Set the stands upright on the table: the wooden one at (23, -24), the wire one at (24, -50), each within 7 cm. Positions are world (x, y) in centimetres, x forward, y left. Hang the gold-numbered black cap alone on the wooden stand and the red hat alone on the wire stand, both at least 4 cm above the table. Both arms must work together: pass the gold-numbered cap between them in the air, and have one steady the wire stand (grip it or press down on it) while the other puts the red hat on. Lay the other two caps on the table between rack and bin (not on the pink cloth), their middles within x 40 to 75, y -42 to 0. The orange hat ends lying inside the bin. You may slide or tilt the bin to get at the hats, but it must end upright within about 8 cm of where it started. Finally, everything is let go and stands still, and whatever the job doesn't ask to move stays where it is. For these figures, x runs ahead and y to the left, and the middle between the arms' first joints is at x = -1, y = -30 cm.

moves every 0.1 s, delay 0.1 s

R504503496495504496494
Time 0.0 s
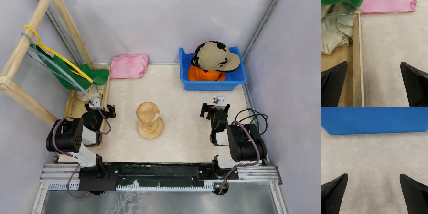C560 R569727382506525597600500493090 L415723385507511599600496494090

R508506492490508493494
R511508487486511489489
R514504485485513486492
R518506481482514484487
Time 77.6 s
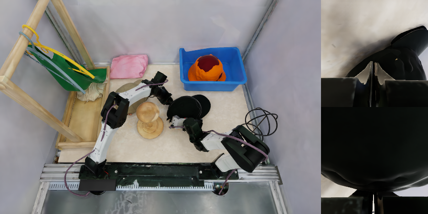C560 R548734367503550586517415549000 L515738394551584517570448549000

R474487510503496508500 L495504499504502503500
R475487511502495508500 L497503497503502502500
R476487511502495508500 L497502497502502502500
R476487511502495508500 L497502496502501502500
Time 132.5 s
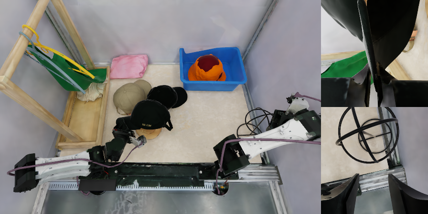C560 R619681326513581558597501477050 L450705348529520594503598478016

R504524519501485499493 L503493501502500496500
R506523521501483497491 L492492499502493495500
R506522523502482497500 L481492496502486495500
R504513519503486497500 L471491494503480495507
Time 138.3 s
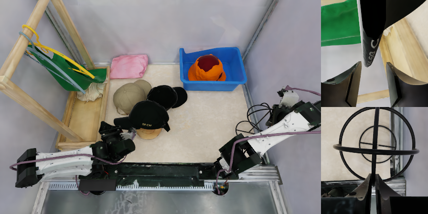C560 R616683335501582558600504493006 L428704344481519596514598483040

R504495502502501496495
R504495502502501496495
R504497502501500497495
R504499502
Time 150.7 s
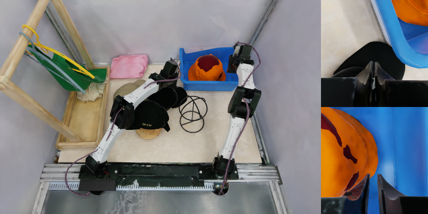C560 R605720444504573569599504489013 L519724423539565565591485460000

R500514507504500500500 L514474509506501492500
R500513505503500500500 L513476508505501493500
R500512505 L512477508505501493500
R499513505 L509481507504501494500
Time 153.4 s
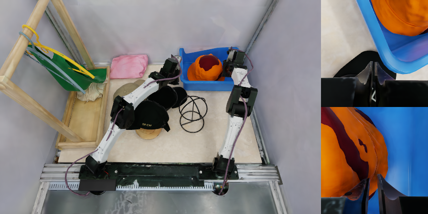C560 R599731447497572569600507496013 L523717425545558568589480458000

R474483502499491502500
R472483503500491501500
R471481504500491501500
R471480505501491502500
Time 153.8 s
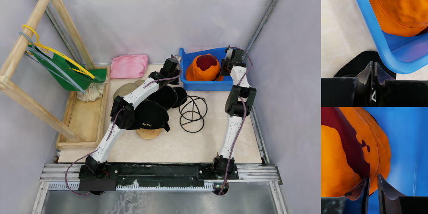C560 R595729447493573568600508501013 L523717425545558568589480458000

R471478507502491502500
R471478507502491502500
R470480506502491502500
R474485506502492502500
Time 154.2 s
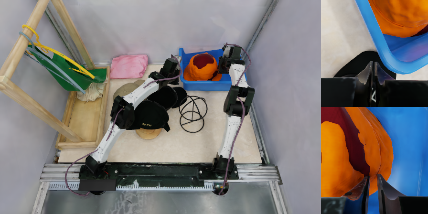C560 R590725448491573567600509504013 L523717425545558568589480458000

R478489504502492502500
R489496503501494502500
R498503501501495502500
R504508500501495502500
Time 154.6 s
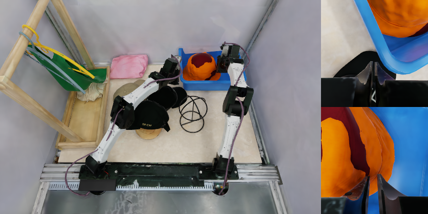C560 R588724448490574567599509506013 L523717425545558568589480458000

R510512498500496502500
R511518498501497501500
R510521499501499500500
R507518500
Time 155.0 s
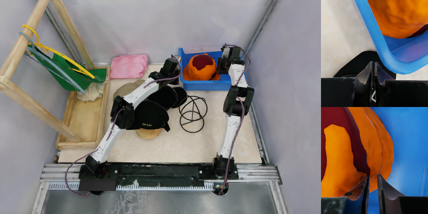C560 R589727447487574566599511507013 L523718425545559568589480458000

R502509501
R498501504
R495501504
R492500504
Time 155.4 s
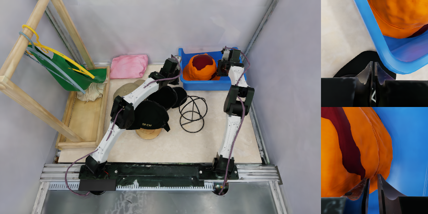C560 R590731447487574566599511506013 L523718425545559568589480458000

R489500505
R487500505
R485500506
R486500505
R486500505
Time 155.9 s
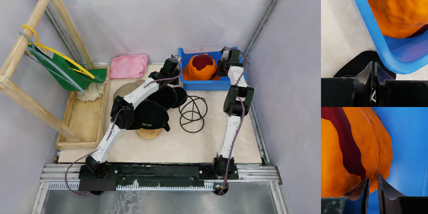C560 R590731447489574566599510506013 L523718425545559568589480458000

R486500505
R486500505
R486500505
R486500505
R487500504
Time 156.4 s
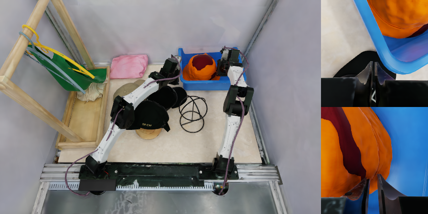C560 R589731447490574566599509505013 L523718425545559568589480458000

R489500503
R490500503501498502500
R490500503501498502500
R491500502501498502500
R491500502501498502500
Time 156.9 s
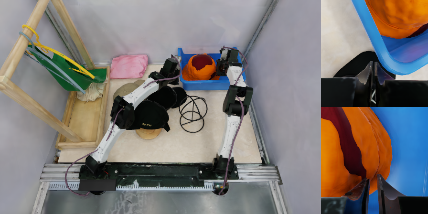C560 R589731448490574566599508505012 L523718425545559568589480458000

R492500502
R492500502
R492500502
R493500502
R492500502
R492500502
R492500502
R493500502
R493500502
R493500502
R494493504500501506508
R496487506500504510508
R498481508500507514517
R499474509501509517512
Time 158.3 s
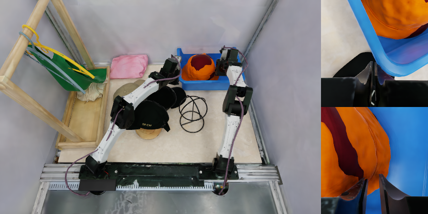C560 R588731448490575566599511503019 L523718425545559568589480458000

R499470509502511520520
R496466508504512523513
R494464507505513525520
R492464506505514526512 L501498500
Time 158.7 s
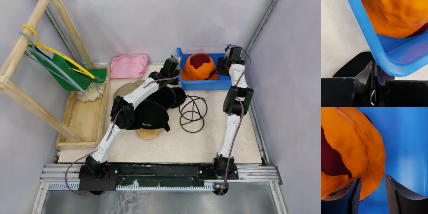C560 R590729448489576564597523489041 L523718425544559567589481459000

R488463506505514527512 L501498501
R483462506505513527506
R481461505505513527508
R478458505506513527506 L501498500
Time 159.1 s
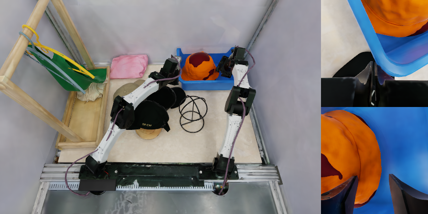C560 R591728448487575564589538474053 L523718425544559567589481459000

R476454506507512527508
R474450507508511527506 L501498500
R474451508509506521500
R475452509510501516500
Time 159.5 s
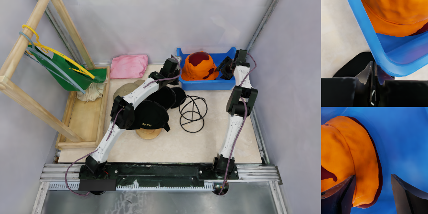C560 R591728447485575564572553455060 L523718425544559567589481459000

R477453510511498511500
R478456509511495508500
R478457509511495507500
R479459508510494506500 L501498501
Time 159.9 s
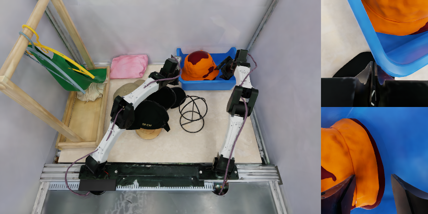C560 R590726447483574565566558452060 L523718425544559567589481459000

R480461507510494505500 L501497500
R481462507509494504500 L501496500
R481462506509494504500 L501496500
R482463506509494503500 L501496500
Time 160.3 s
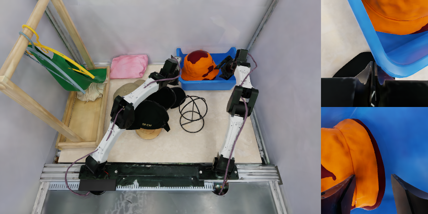C560 R590725448482573566565559452060 L522719425544559567589481459000

R482463506509494503500 L501496501
R482464505509494503500 L501496500
R482465505508494503500 L501496501
R483465505508494503500 L501496501
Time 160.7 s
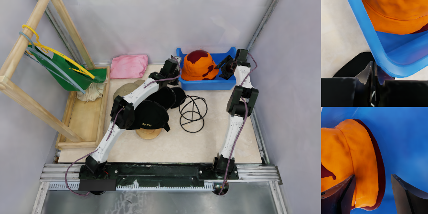C560 R590725448482572567565560453060 L522719425544559567589481459000

R483466504508494503500 L501496501
R483466504508494503500 L501496500
R483466504508494503500 L501496500
R483467504507495503500 L501496500
R483468504507495503500 L501496501
R483468503507495502500 L501496501
R484468503507495502500 L501496500
R484468503507495502500 L501496500
R484468503507494502500 L501496500
R484469503507495502500 L501496501
R484469503507495502500 L501497501
R484469503507495502500 L501497501
R484469503507495502500 L501497501
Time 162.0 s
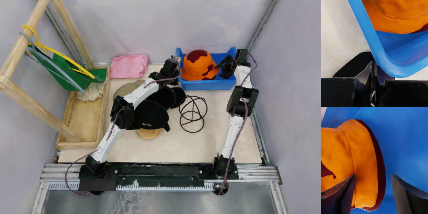C560 R589724448481571568564561454060 L522719425544559567589481459000

R484469503506495502500 L501497500
R484470503506495502500 L501497500
R484470502506495502500 L501497501
R484470502506495502500 L500497501
R484470502506495502500 L500497501
R484470502506495502500 L500498501
R484470502506495502500 L500498501
R484470502506495502500 L500498501
R484470502506495502500 L501498500
R485470502506495502500 L501498500
R485470502506495502500 L501498501
R484470502506495502500 L500498501
R484470502506495502500 L500498501
R500500500500500500500 L500498501
L500498501
hold
L501498500
R492494503502500503484
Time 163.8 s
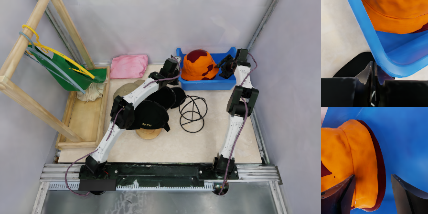C560 R589723449480571568564562454060 L522719425544559567589481459000

R485489506503500506484
R484489505503502512488
R485490503502505515500
R484490502502506519500
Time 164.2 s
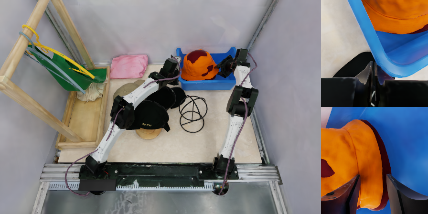C560 R588723449478569569559565453044 L522719425544559567589481459000

R482488503503507521500 L500498501
R483487503503504516500
R484486504503501511500 L500498501
R484485504503499506500
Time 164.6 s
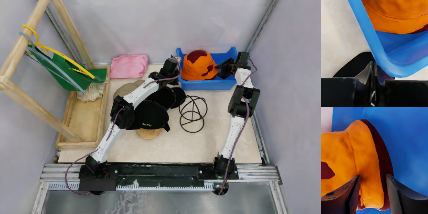C560 R587723449474565571545573449044 L522719425544559567589481459000

R485487503503498505500
R485487502502498504500
R485488502502498504500
R486488501502498503500
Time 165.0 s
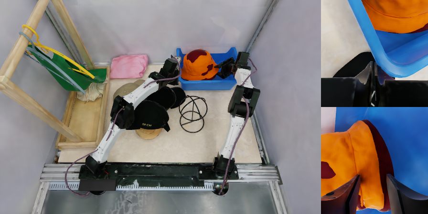C560 R587722450473564572543575449044 L522719425544559567589481459000

R486489501502498503500
R486489501502497503500
R486489501502497503500
R486490501502497503500
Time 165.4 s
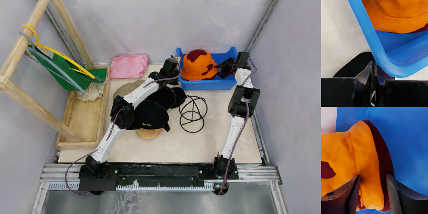C560 R587722450473564572543575450044 L522718425544559567589481459000

R486490500502497502500
R486490500502497502500
R486490500501497502500
R487490500501497502500
R486490500501497502500
R487490500501497502500
R487490500501497502500
R491483506504499509500
R495477513507501516500
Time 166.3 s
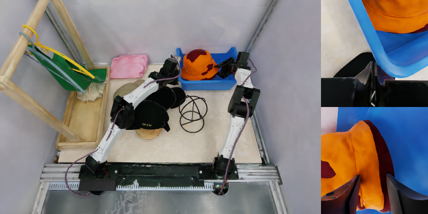C560 R587722450473563573542576450044 L522718425544559568589481459000

R496468514510503523500
R497460515513504528500
R497457512514505531500
R497456508514507532500
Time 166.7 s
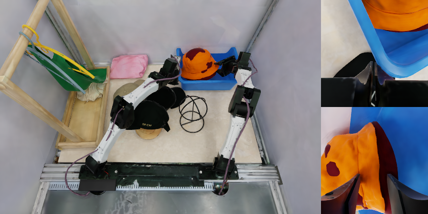C560 R586717453468553578530584455046 L522718425544559568589481459000

R498458502513508533500
R500460496510509533500
R501463493508509532492
R502466493506510531493
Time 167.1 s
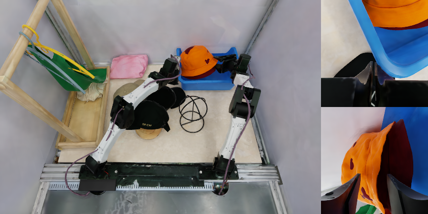C560 R582707456460528587505596472045 L522718425544559568589481459000

R505471493506512530480 L500503499
R508475493506512530485 L500503499
R516471497508512520489 L499503499
R520466502509511510500 L499503499
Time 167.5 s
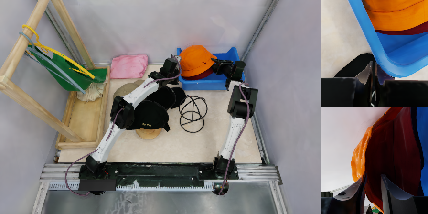C560 R577705453458513590476594475024 L523717426544558568589480459000

R522469504507509503500 L499503499
R525475504505509500500 L499503499
R526480503503509499500 L499503499
R527482503503509498500 L499503499
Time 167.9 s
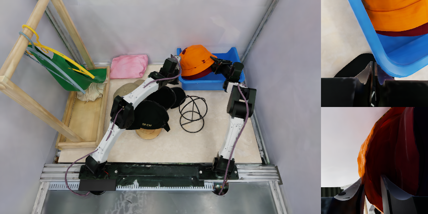C560 R575702453458507591469593479024 L523717425545558568589480459000

R526482503503509498500 L499504499
R523483502503508498500 L498504499
R519483501503506498500 L497505500
R514483500503504498500 L496507500
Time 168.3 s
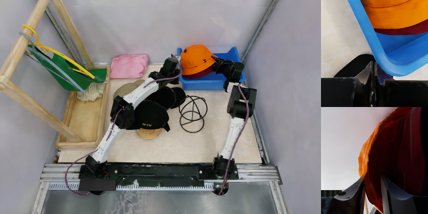C560 R577702454462507592468592480024 L523716425545557568588480458000

R508486499502502498500 L495509500498499502500
R502492499 L495510499498499502500
R498499500 L495510499498499502500
R498505501 L496510498498499502500
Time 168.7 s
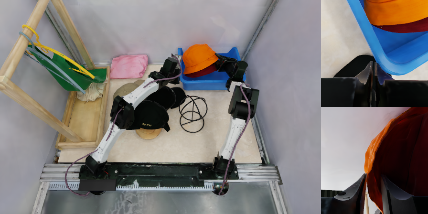C560 R581696454466504594468593484024 L524716425546557568588479457000

R498506501 L496510498498499503500
R498506501 L497510498498500503500
R498505501 L496509498498499503500
R498504501 L496509498498499502500
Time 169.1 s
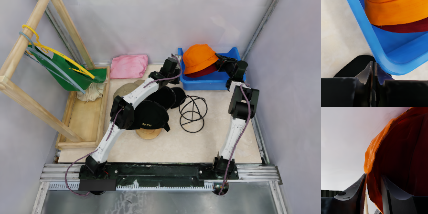C560 R581696454466504594469594484024 L524716425546556568588479457000

R498504501 L497509498498500502500
R498503501 L497509498498500502500
R499503500 L498507497498500502500
R499503500 L499506497
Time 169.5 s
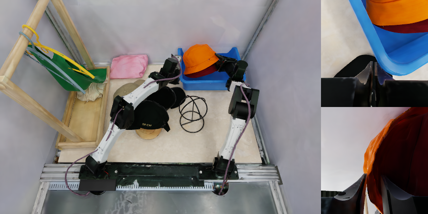C560 R581697454466505594469594483024 L524716425546557569588480458000

R499503500 L499506497
R499503500 L498506497
R500503500 L498506498
R500502500 L499505498
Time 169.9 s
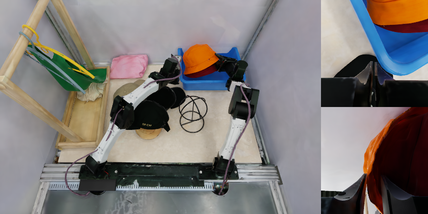C560 R581697454466505594469594483024 L523716425545557569589480458000

R500503500 L500504498
R499502500 L500503499
R500502500 L500502500
R500502500
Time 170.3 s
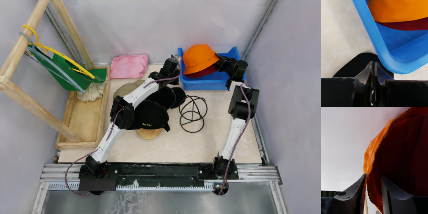C560 R581697454466505594469594483024 L523717425544558568589481459000

R500502500
R500502500
R500502500
R500502500
R500502500
hold
R500502500
R500502500
R498503502500500500485
R497505504500500500485
R497504504500500500480
